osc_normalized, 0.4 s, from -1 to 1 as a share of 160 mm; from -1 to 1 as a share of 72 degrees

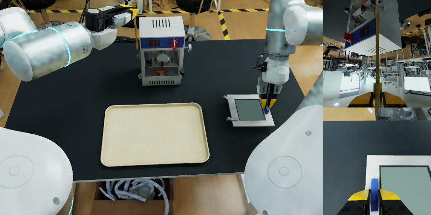R 706 -401 49, -51 0 -86, 1 100 -1, 11. L 847 86 377, 75 -62 -24, 64 77 -1, 13. Camera 76 26 857, 62 -3 -79, -4 -100 1

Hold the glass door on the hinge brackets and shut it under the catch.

[-0.028, 0.001, 0.065, 0.000, 0.000, 0.000, 1.00, 0.000, 0.000, 0.000, 0.000, 0.000, 0.000, 1.00]
